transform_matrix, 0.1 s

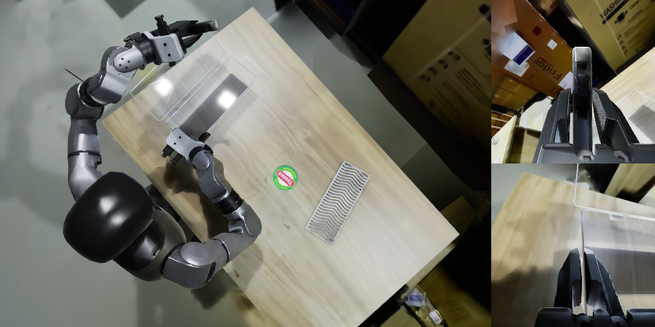R 232 104 68, 19 80 -57, 98 -11 17, 2. L 412 128 346, 90 -34 -27, -43 -63 -64, 21. Camera 148 -177 1027, 13 9 -99, 57 -82 0
right matrix: -0.071 0.979 0.191 0.232 0.592 -0.112 0.798 0.104 0.803 0.170 -0.572 0.068; gripper: 0.002
left matrix: -0.045 -0.431 0.901 0.412 -0.697 -0.632 -0.337 0.128 0.715 -0.644 -0.272 0.346; gripper: 0.021

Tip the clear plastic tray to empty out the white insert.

right matrix: -0.085 0.979 0.185 0.230 0.585 -0.101 0.805 0.110 0.807 0.176 -0.564 0.066; gripper: 0.000
left matrix: -0.046 -0.431 0.901 0.412 -0.697 -0.632 -0.338 0.128 0.715 -0.644 -0.271 0.345; gripper: 0.000
